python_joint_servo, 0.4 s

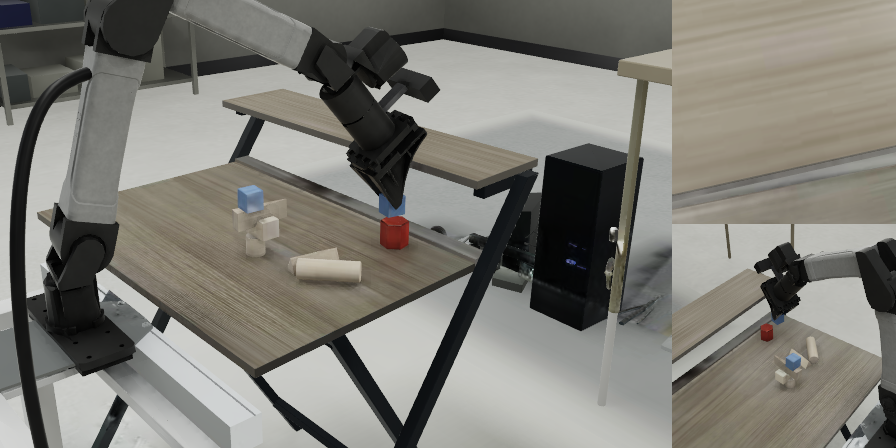R joints -9 107 79 -23 1 0, 451 -76 90, 62 -11 -78, -18 -98 0, 24. Camera -283 -874 502, 58 72 -39, 78 -62 0
arm.servo_j([-0.165, 1.859, 1.373, -0.409, 0.009, 0.008])
arm.gripper.move(0.024)

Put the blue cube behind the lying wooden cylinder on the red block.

arm.servo_j([-0.129, 1.949, 1.474, -0.409, -0.074, -0.089])
arm.gripper.move(0.000)
